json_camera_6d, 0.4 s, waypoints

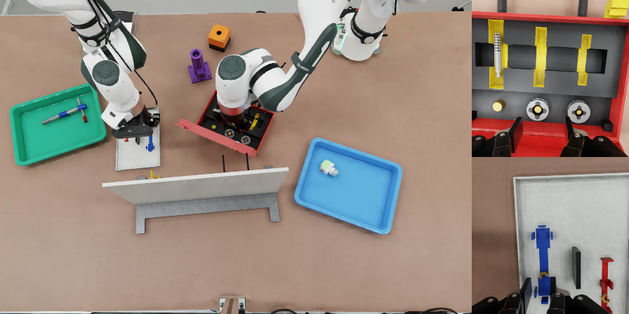R -325 -103 1096, 2 33 94, -99 10 -2, 27. L -12 -103 1063, 0 34 94, 93 34 -12, 54. Camera 1043, -1 -33 -94
{"right": {"position": [-0.325, -0.103, 1.096], "rotation": [0.099, 0.938, -0.331, -0.995, 0.099, -0.018], "gripper": 0.027}, "left": {"position": [-0.012, -0.103, 1.063], "rotation": [0.359, -0.879, 0.313, 0.933, 0.337, -0.124], "gripper": 0.054}}

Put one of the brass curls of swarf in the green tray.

{"right": {"position": [-0.326, -0.105, 1.096], "rotation": [0.098, 0.938, -0.333, -0.995, 0.098, -0.018], "gripper": 0.027}, "left": {"position": [-0.026, -0.102, 1.076], "rotation": [0.410, -0.863, 0.295, 0.912, 0.384, -0.144], "gripper": 0.054}}
